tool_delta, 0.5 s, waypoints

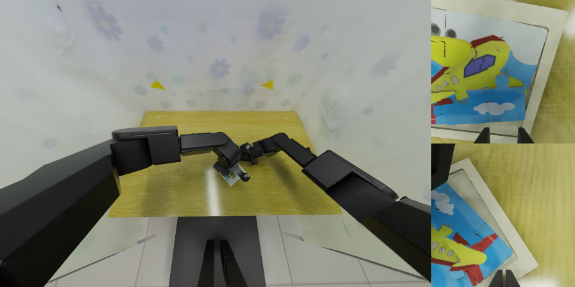R 115 580 235, -77 63 -10, -14 -1 99, 2. L 51 556 176, -2 100 0, -67 -2 -74, 17. Base. Camera 596, 1 87 49, 100 -1 0

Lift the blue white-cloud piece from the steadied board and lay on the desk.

R476483506503495504501 L515502506500502500501 B500500500
